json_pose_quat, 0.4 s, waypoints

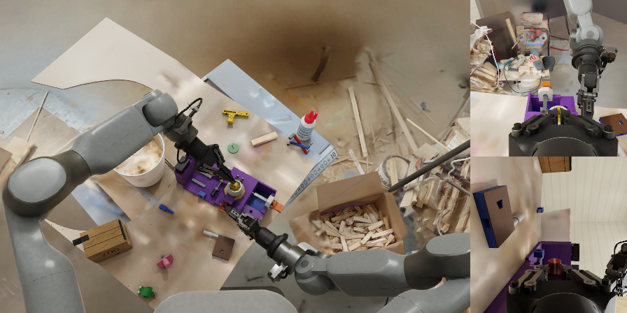R 418 -36 62, 66 74 -15, 9 13 99, 20. L 474 -55 134, -43 -67 -60, -84 54 0, 7. Camera 70 -43 1113, 44 -2 -90, -3 -100 1
{"right": {"position": [0.418, -0.036, 0.062], "rotation": [0.238, 0.264, 0.713, 0.605], "gripper": 0.020}, "left": {"position": [0.474, -0.055, 0.134], "rotation": [0.394, 0.428, -0.785, 0.215], "gripper": 0.007}}

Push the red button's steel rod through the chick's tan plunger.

{"right": {"position": [0.419, -0.034, 0.060], "rotation": [0.253, 0.252, 0.653, 0.667], "gripper": 0.000}, "left": {"position": [0.473, -0.055, 0.134], "rotation": [0.394, 0.428, -0.785, 0.214], "gripper": 0.006}}
